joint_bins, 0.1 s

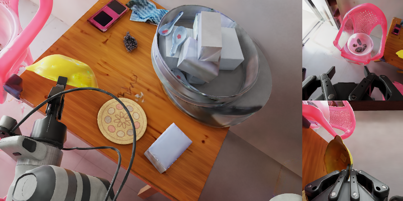R joints 129 53 -55 -117 -68 126 55, 358 62 197, 100 -2 1, -1 0 100, 5. L joints 6 -62 5 -162 1 125 8, 343 536 376, 44 0 -90, 0 -100 0, 88. Camera 7 -7 851, 45 -22 -86, 5 -96 27

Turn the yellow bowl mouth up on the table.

126 126 131 128 126 125 87 1 128 128 128 128 128 128 128 255
